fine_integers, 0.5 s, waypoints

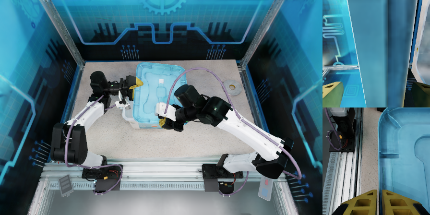R 139 2 301, 3 73 -68, 100 -1 4, 2. L 306 94 309, 2 -100 0, 4 0 -100, 69. Camera -165 2 959, 50 0 -87, 0 -100 0
13857,155,30075,-17408,-17609,-7941,186,30607,9401,30941,151,21899,-21908,6907

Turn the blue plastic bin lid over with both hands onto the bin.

13854,133,30046,-17423,-17596,-7897,0,30504,9247,30322,-63,22264,-22140,4276
